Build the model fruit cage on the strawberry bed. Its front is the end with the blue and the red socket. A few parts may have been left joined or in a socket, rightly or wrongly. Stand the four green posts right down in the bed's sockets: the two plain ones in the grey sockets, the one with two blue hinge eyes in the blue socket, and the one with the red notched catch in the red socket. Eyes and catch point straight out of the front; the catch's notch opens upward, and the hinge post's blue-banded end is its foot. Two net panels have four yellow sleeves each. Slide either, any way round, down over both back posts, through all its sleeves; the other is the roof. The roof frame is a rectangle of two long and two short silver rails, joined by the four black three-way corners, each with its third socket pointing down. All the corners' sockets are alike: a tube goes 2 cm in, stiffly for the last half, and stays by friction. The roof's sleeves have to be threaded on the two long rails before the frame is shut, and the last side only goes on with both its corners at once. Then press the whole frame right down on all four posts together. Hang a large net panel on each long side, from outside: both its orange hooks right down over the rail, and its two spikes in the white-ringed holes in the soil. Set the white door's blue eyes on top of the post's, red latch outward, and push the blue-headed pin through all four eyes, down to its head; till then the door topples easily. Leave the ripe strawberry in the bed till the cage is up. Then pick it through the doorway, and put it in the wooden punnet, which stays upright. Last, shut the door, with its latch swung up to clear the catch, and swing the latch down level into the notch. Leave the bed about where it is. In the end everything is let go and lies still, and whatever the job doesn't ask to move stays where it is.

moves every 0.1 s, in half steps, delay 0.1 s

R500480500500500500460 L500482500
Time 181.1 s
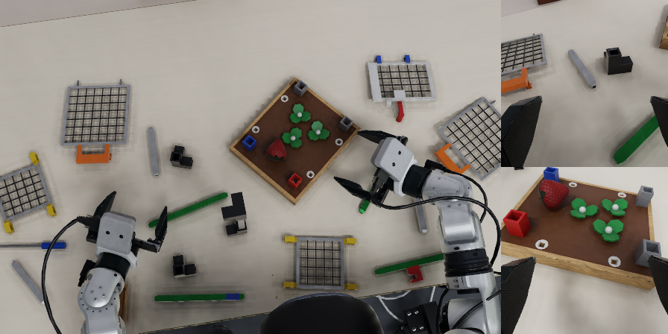C573 R537720317422540549549490587084e577701249 L451719298523535591596508473083e452703213

R500460500500500500460 L500464500
R498440500500500500460 L500450500
R496430500502498500478 L498444500
R467442487506480476491 L495436485500518496500
R442456472513464453500 L493426473501538494500
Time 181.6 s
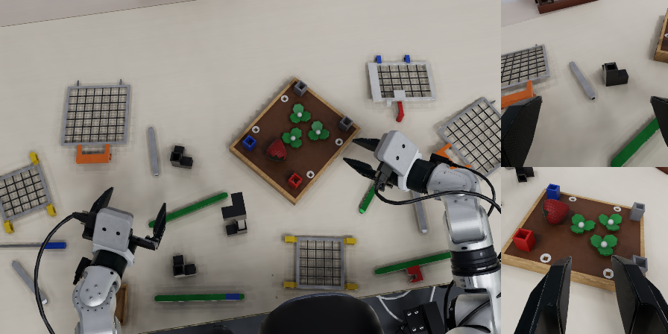C573 R536711317423542548547488587030e578698251 L452711298525535590595507471083e449701214

R442486460515450431500 L486416456501560490500
R458510458516446421500 L483414446502572484500
R482526460516444417500 L481424450504566484500
R496532461516442415500 L482434458505554486500
R516540463516442415500 L486460475505530490500
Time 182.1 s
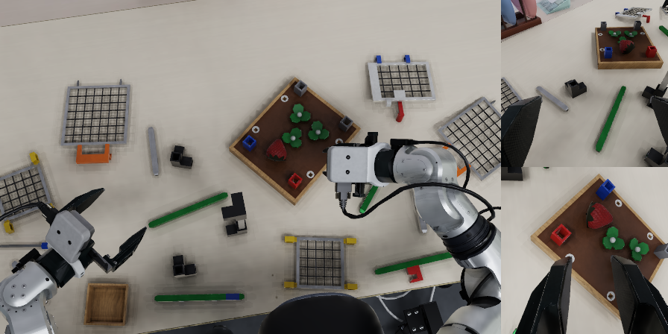C573 R525707309438574526496464593029e579685262 L450695289565533569572501431083e438690216

R527542466516442415500 L489478489503510494500
R545548470518442417500 L494488497
R555550475520442418500 L496488502e493482493
R574556479520442418500e504462504 L494490501e493480493
R584558482522442420500e508464501 L496492502
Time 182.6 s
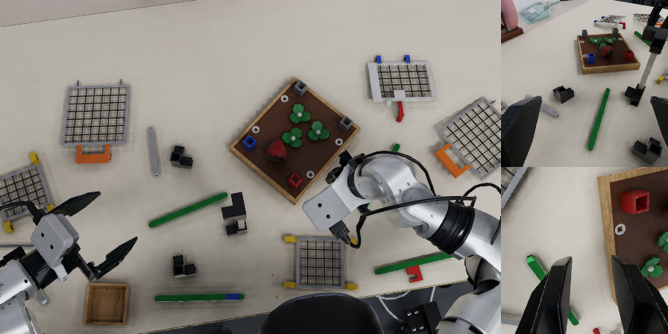C573 R532717301483597518435476572029e577677267 L449692286572530562566499425083e436687217

R584554486516456437500 L498494502
R569548491510466455500 L498496502
R542522502508482477500 L498496502
R520508506505492490500
R505500507
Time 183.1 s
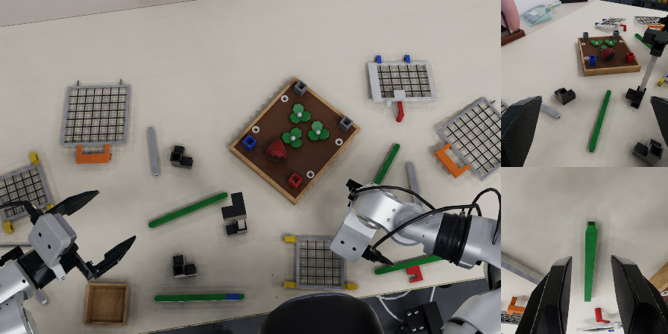C573 R546726298514596525413500549029e580672266 L449691287572529563566499425083e436685217

R503498508
R503496508
R503496508
R503496508
R503498506
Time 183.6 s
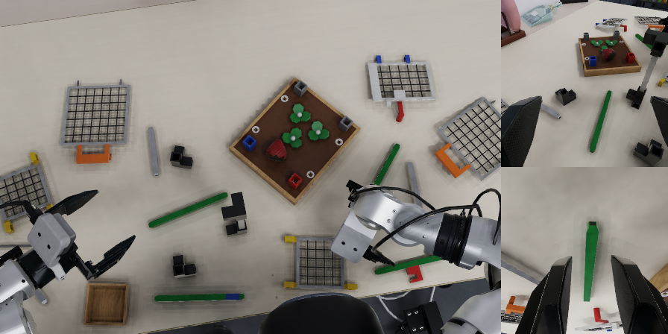C573 R546726298514596526412500548029e580672266 L448691287572529563566500425083e436685217

R502498504
hold
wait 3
R502514502500502500500
R503530506500504500500
R505536509
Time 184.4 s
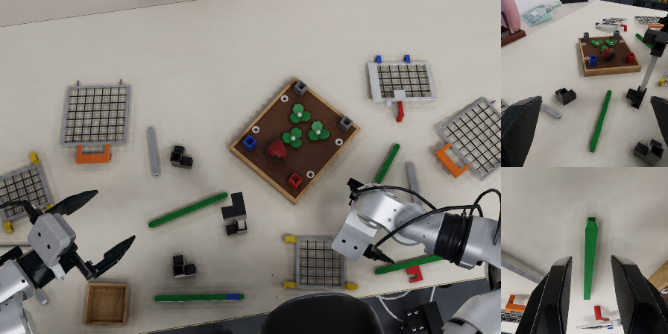C573 R547727299514595527413499549029e580673266 L448691287572529563566500425083e436685217

R505534507
R504526504
R502524500
R500516498
R498508498e495494506
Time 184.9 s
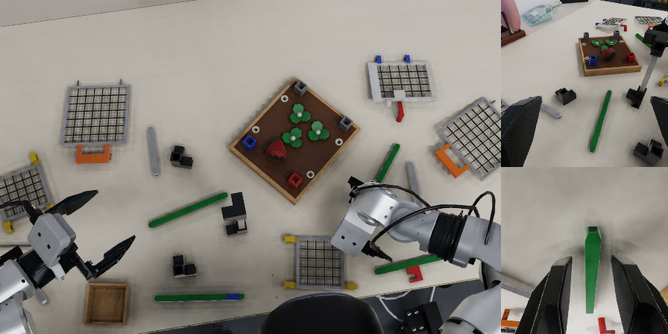C573 R548733301515595527414499551029e579675266 L448691287572529563566499425083e436685217

R496504496e495492506
R497504494
R499506492
R499504494
R499502494
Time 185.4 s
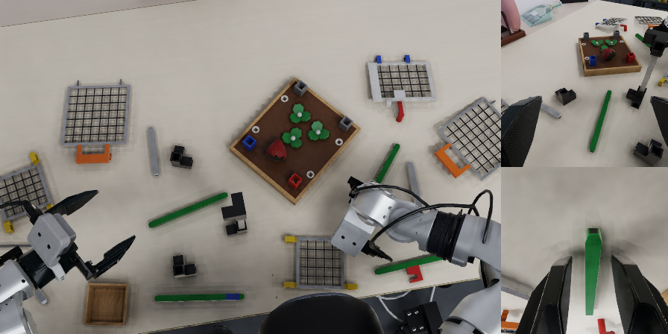C573 R548733301515595527414499550029e579675266 L448691287572529563566499425083e436685217

R498502496
R498502496
hold
hold
R500502498500500500471
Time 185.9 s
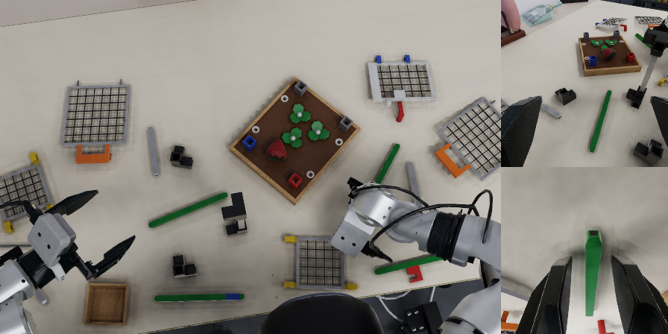C573 R548733301515595527414499550029e579675266 L448691287572529563566499425083e436685217

R500502498500500500471
R502502498498502500486
R502502498498502500492
R502502498498502500492
R502500498500502500492
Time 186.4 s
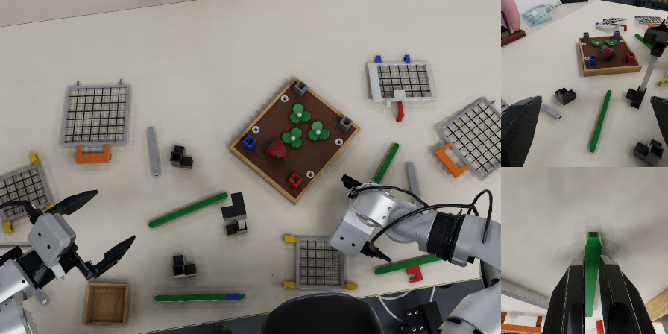C573 R547733301514595527413498550010e579674266 L448691287572529563566499425083e436685217

R502480498
R500458500
R486426521498512518492
R472404542499524536492
R462396559495540556492
R455392572493552570492
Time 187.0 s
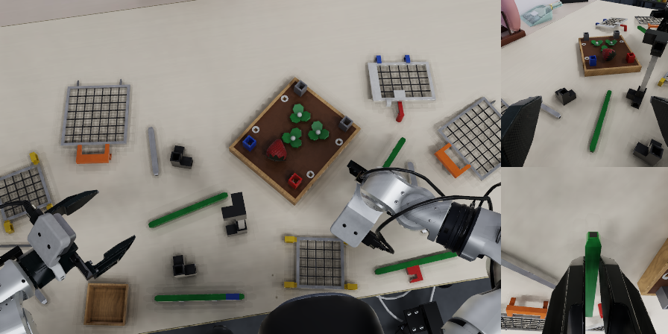C573 R546722303506597522419492559010e579670267 L448691287572529563566499425083e436685217

R448396581493558578492
R446400585494560582492
R448408585494562582492
R451412588494562582492
R453420588494562580492
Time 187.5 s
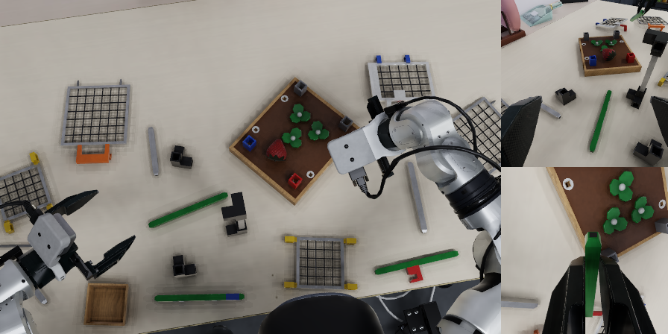C573 R536704319462591520465467588009e575668270 L448691287572529563566499425083e436685217

R455424588494564580492
R459432589494564580492
R461438589494564580492
R463454589492564580492
R466464587491564577492
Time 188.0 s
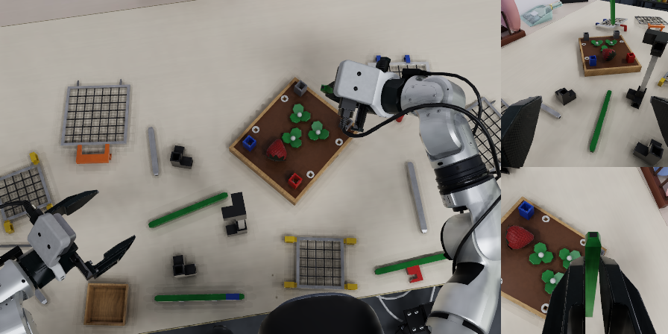C573 R525694337431560540529472592009e567671274 L448691287572529563566499425083e436685217

R470480580493558572492
R477492572494552564492
R489490547500532540492
R500482526504516518492
R501480510506506505492
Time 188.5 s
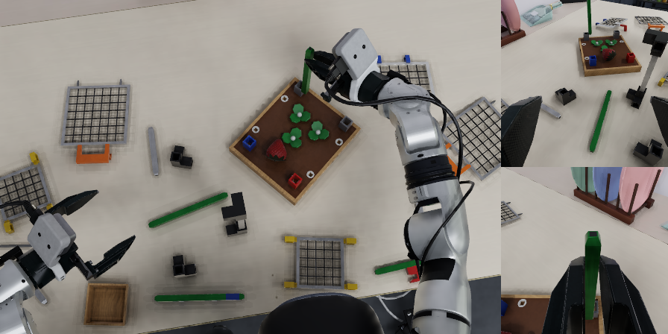C573 R520694351429533563567501574010e559678276 L448691287572529563566499425083e436685217

R493482505
R492482503
R492482503506498501492
R492482501506498501492
R492484501
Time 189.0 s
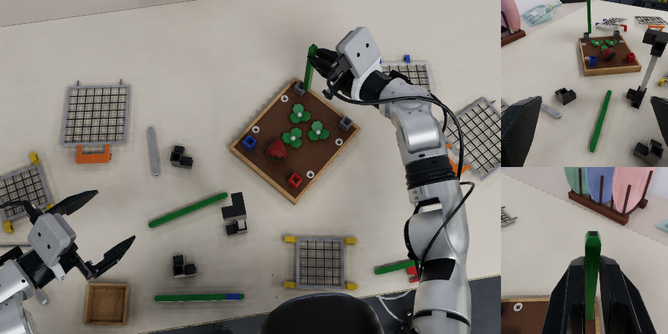C573 R520694351430532564568501573010e559678276 L448691287572529563566499425083e436685217

R494490499
hold
hold
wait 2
R500502502502500502492
R498502504506500505492
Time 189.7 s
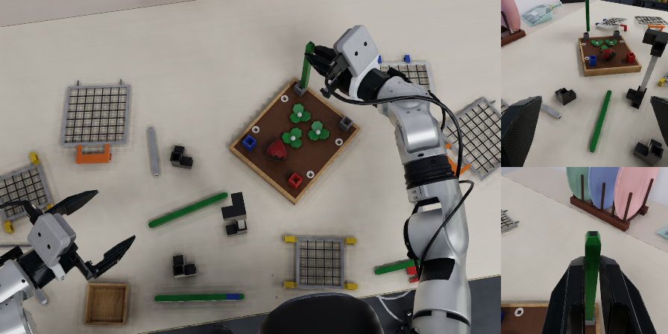C573 R519692351429530564567500574010e559678276 L448691287572529563566499425083e436685217

R500502504506500505492
R500506502
R502510500
R502510498
R502510498
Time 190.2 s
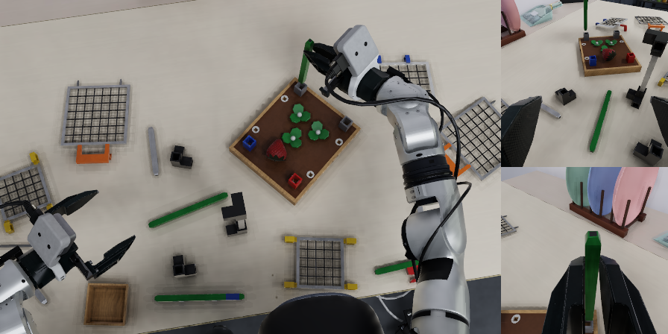C573 R519691352429527565567499574010e558678276 L448691287572529563566499425083e436685217

R502508498
R502504500
hold
R500508500
R500514500
R500516500
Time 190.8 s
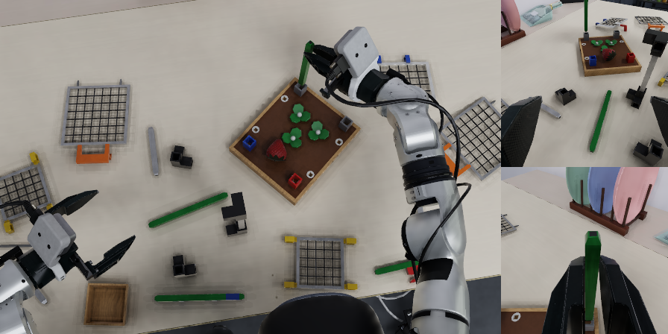C573 R519693352429527565567499574010e558679276 L448691287572529563566499425083e436685217

R502516500
R502516500
R502516500
R502518502498500498492
R500520502
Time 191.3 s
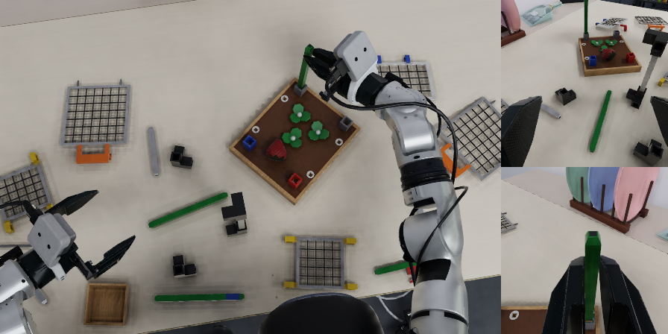C573 R519695352428526565567500574010e557679276 L448691287572529563566499425083e436685217

R500522502494502495492
R500516504
R500518504
R500518502
R500516502
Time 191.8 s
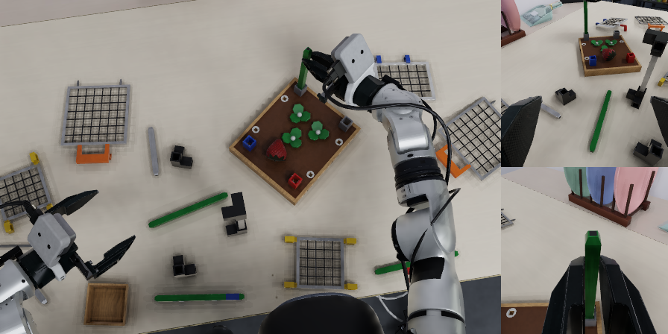C573 R519699352429528565568502574010e555679277 L448691287572529563566499425083e436685217

R500518500
R502516500
R500520500
R500524500
R502524500
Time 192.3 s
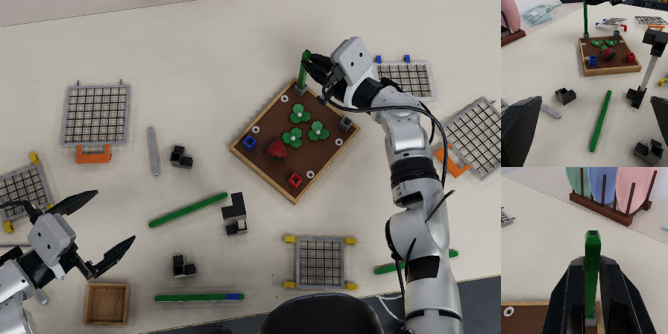C573 R518700352428526565567501574010e553678277 L448691287572529563566499425083e436685217

R502522500494502495492
R502522500495502493492
R502522500493500493492
R502522498495500493492
R502522498495500493492
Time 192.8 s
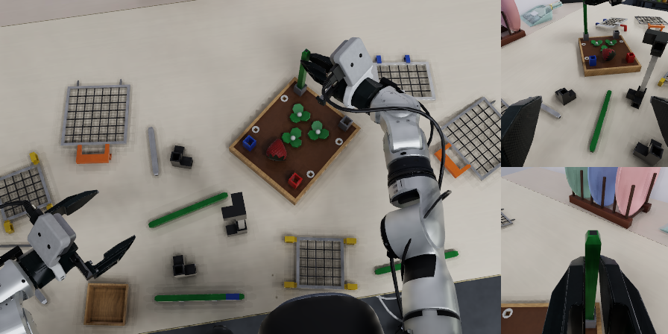C573 R518700352428525565567500574009e551677278 L448691287572529563566499425083e436685217

R502522498495500493492
R502522498495500493492
R502522498495500493492
R502522496495502493540 L509560507485516527460
R502522496495502493540 L519618514469530553460
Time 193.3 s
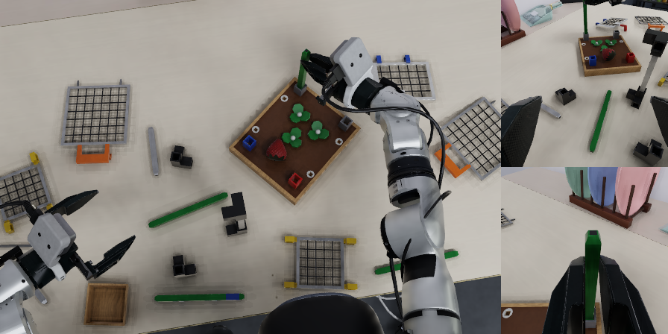C573 R518701352429526565567500574014e551678277 L449692287572530562565500424076e436685218

R502514496496500496540 L520662518457538570460
R504504496500500496540 L519676512453540572478
R517496486500500498531 L514652505458532560490
R529488473500500498516 L508624499465526551500
R526468454 L503574492479514530500e505496531
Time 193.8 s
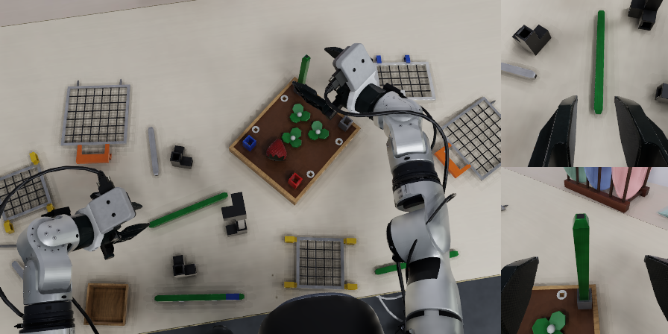C573 R525706350432532566570500571083e558682274 L454723291559576527540502408028e435684232

R517456445504492504500 L497536494489506515500e499490514
R547456424503494506500 L496512496496502504500
R565454406505496507500 L506498505
R573448390507494507500 L501496506
R571440388507494507500 L503494506
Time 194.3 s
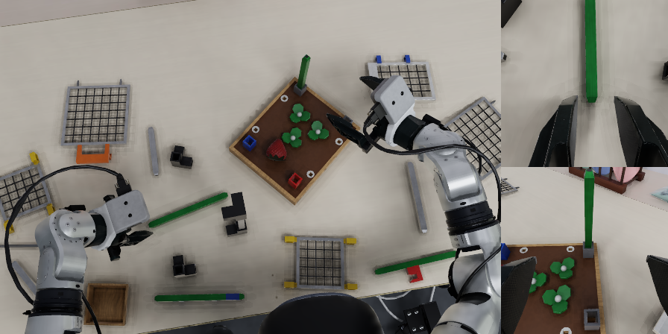C573 R536704334431534564568500573083e578688261 L454728290555581521537499407028e436683234

R577436391509494507500 L502496504
R579434393509494509500
R578432397513494509500
R580428403515496507500
R565430426518496504500 Le496488500
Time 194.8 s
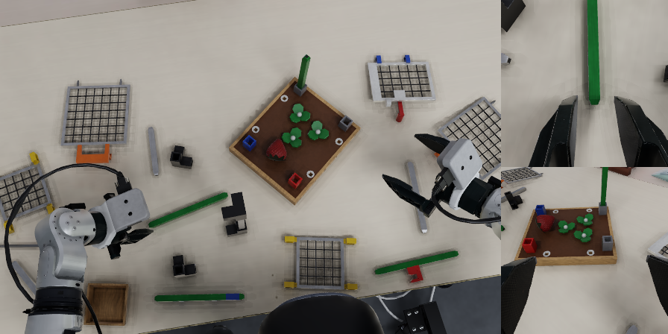C573 R557699306429534561566504575083e593682235 L454727291555581522537500407028e436683235

R553434445518498502500 Le496488500
R531450473514498499500
R517470490510500499500
R506480501506500499500
R506488501
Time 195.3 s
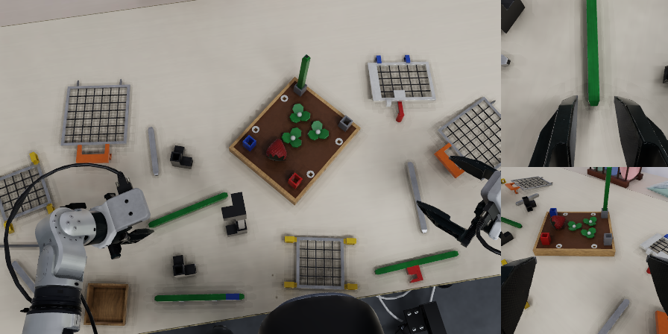C573 R563692299427529562565500576083e594680225 L454727291555581521537499407028e435682235

R506490501
R506490501
R506494501
R504498500
hold
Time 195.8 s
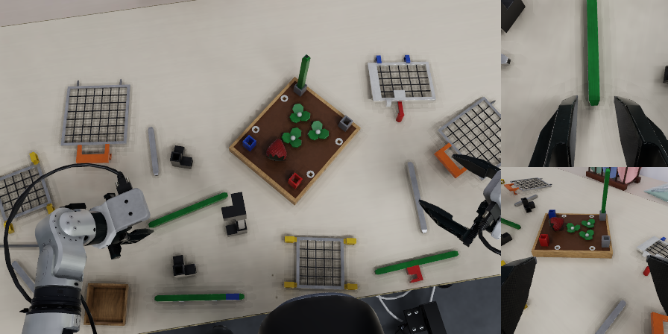C573 R564691299427529562565498576083e594679225 L454727290555581521537499407028e435682235

hold
hold
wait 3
L508512503
L517524508
L519528508
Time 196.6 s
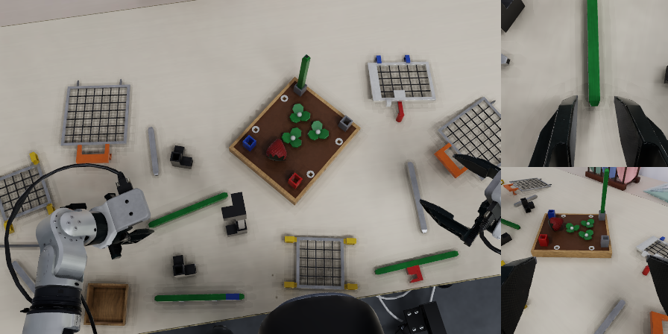C573 R564691299428529563565499576083e594679225 L455728291556580522537499407028e436682235

L516530505
L510524505
L508520505
L504512502
L502508500
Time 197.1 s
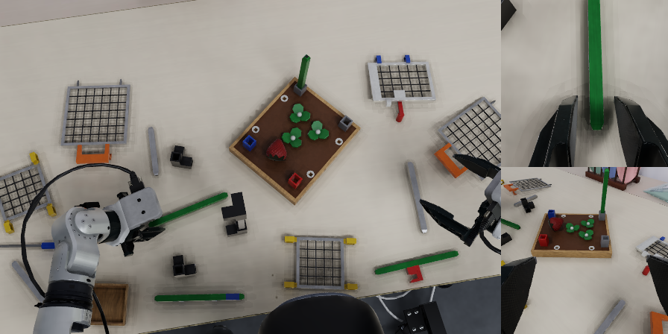C573 R564691299428529563565499576083e594679225 L458732292556580522538499407028e437685237

L500504500
hold
hold
hold
hold
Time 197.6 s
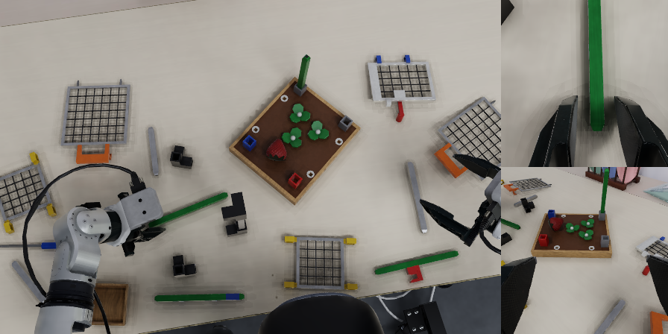C573 R564691299428529563565499576083e594679225 L458733292555580522537499407028e437685237

hold
hold
L502500500500500500472
L500500500500498500472
L500500500500498500486
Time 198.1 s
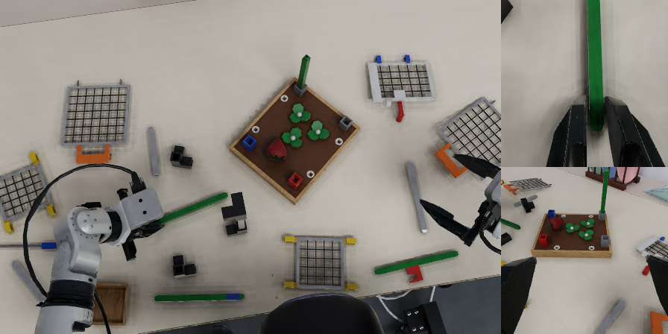C573 R564691299428529563565499576083e594679225 L458733292555581522537499407010e437685237

L500500498500500500491
L500500498500500500491
L500500498500500500491
L500478498
L500458498
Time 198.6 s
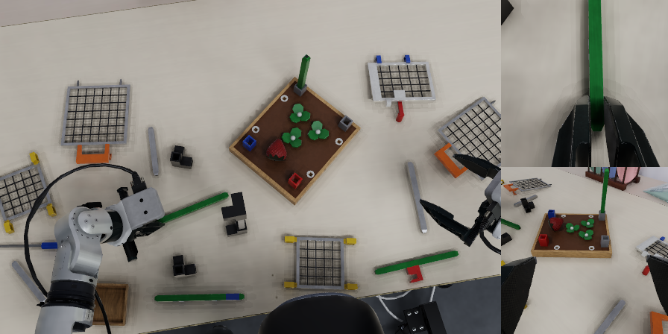C573 R564691299428529563565499576083e594679225 L458733292555581522537500407010e437685237

L525430512515516509491
L550416525529532517491
L577408537544552528491
L586412544553560537491
L592424545554564541491
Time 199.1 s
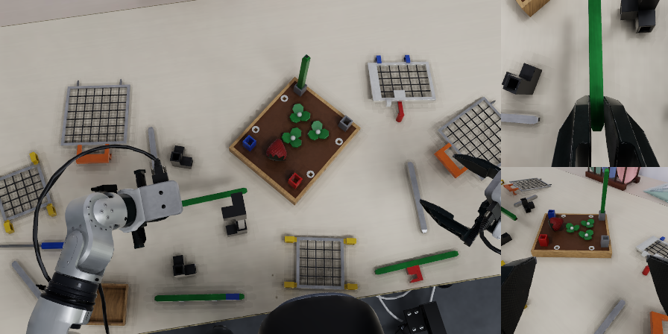C573 R564691299428529563565499576083e594679225 L467717297550583526515521403010e436679240

L594434545556566544491
L592444545556566544491
L590448545556566544491
L590454547556566544491
L590458549556566544491
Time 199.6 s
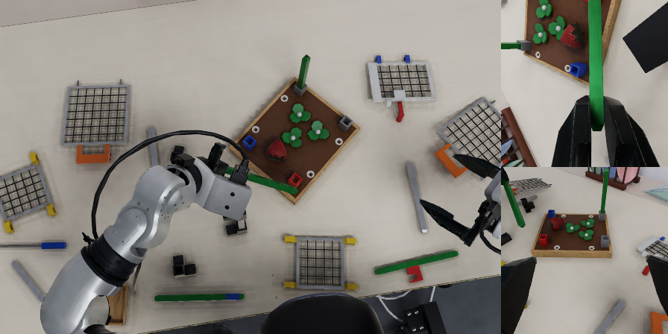C573 R564691299428529563565499576083e594679225 L492700309541581541452558434010e444675255

L588464551556564546491
L587466553556564544491
L587470555556564544491
L587476555556564544491
L587482555558564544491
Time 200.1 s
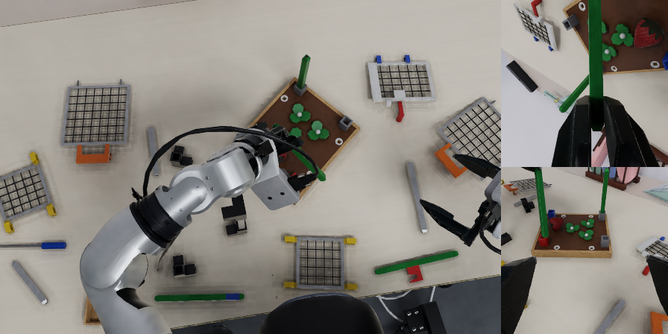C573 R564691299428529563565499576083e594679225 L511692319542574553417555489010e456669267

L587486555558566544491
L585494556558564546491
L579502558558562546491
L563514554552552541491
L547520553547544537491
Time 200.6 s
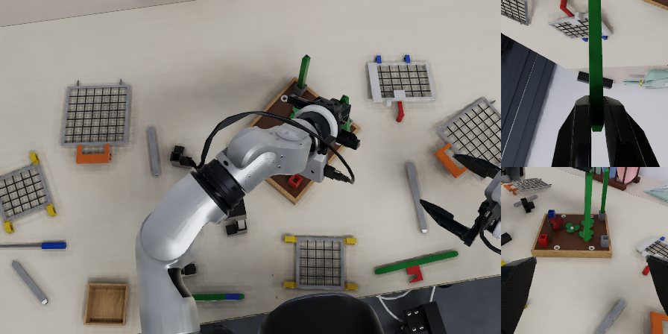C573 R564691299428529563565499576083e594679225 L535689328552563558417520553010e475661273

L520510538530524523491
L499496528517508512491
L491490515508498505491
L493490511508498505491
L495490512508498505491
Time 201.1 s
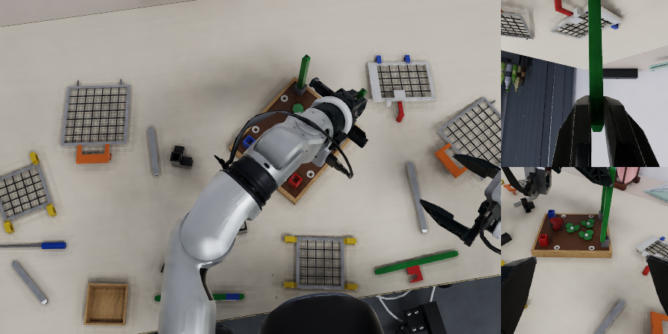C573 R564691299428529563565499576083e594679225 L540693332556560557426504567010e484660273

L493490511506496505491
L493492511506496503491
L498496502
L504498498
L504500498
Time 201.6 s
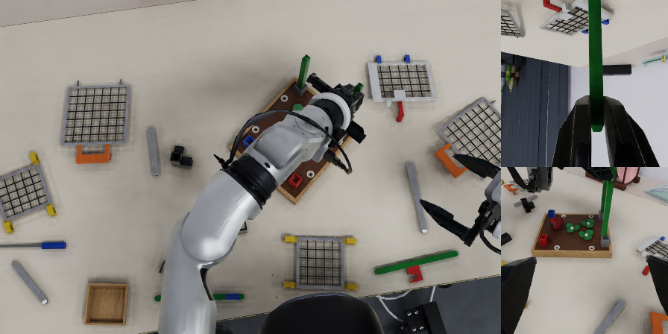C573 R564691299428529563565499576083e594679225 L539691334553559561425500566010e484659273

L504500498
hold
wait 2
L506506499498500498491
L510512497494502495491
L506510499
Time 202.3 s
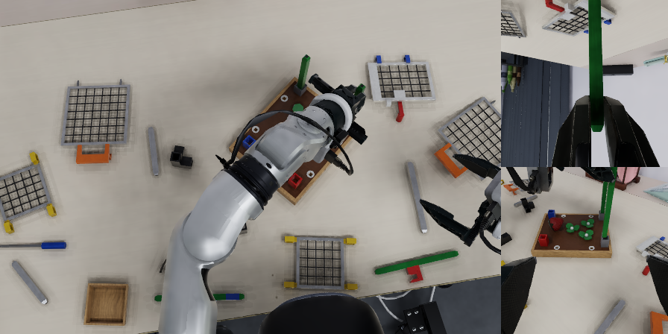C573 R564691299428529563565499576083e594679225 L540692334554559560425501567010e485660273

L498510502
L496508502
L496506502
L498506500
L498508500
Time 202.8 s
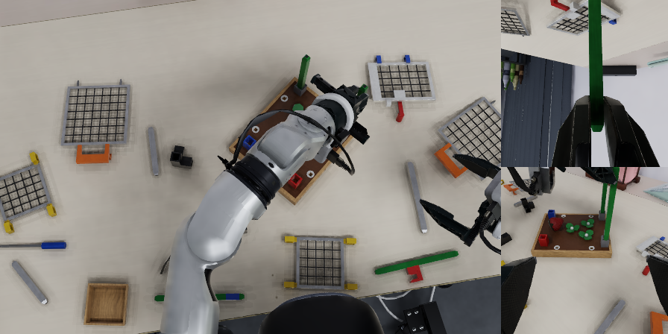C573 R564691299428529563565499576083e594679225 L540692334555559559426503567010e486660273

L498506500
L498504500
L498504500
L498504500
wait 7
L500508500
L500514500
L498516500
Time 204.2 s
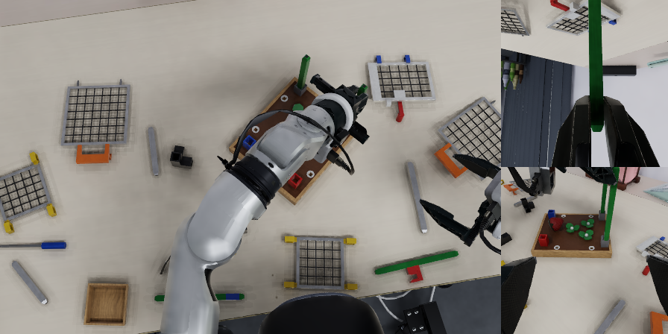C573 R564691299428529563565499576083e594679225 L540692334556559559426503567010e486660273

L500520496
L501526494
L498526496
L499532494495500506491
L499538494493500507491
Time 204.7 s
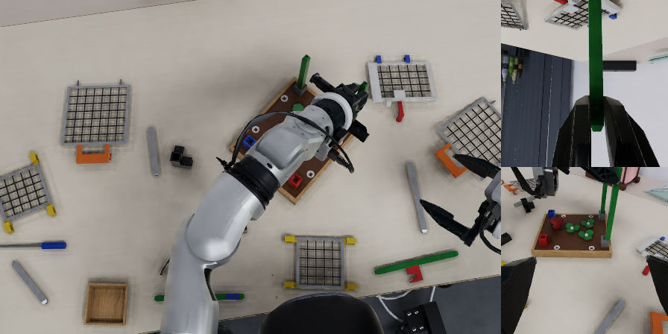C573 R564691299428529563565499576083e594679225 L541692335557556560426504567010e486661273

L497540492493500507491
L495544491491500509491
L500500500500500500491
L500500500
L503506494
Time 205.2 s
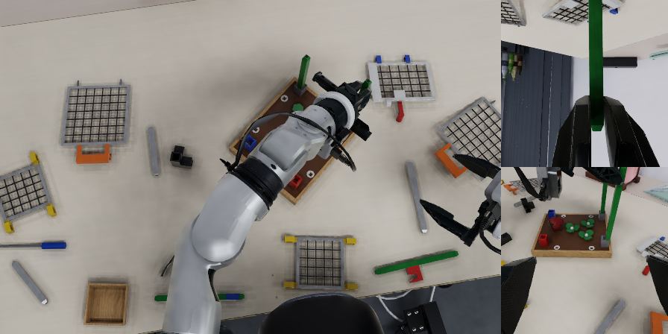C573 R564691299428529563565499576083e594679225 L542692336558554562426503567010e487662273

L500506496
L500508496
L493504487491502505491
L488500481485502509491
L492500481487502509491
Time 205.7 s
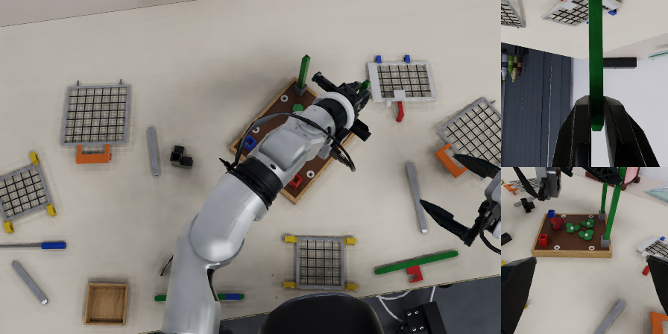C573 R564691299428529563565499576083e594679225 L541692335556557561426502567010e486662273

L497500486492500503491
L503500490
L505500492
L508488499
L510486499
